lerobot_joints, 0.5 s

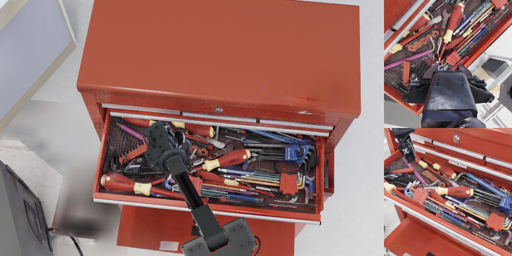R joints 28 4 19 -15 71 80, 272 102 248, 7 -23 -97, -74 -67 11, 30. Camera -112 57 1305, 39 2 -92, 6 -100 0
{"j1.pos": 28.1, "j2.pos": 4.4, "j3.pos": 19.2, "j4.pos": -14.8, "j5.pos": 71.1, "j6.pos": 80.4, "grip.pos": 60}

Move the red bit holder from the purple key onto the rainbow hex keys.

{"j1.pos": 39.8, "j2.pos": 30.5, "j3.pos": 2.0, "j4.pos": -25.8, "j5.pos": 64.9, "j6.pos": 111.3, "grip.pos": 60}
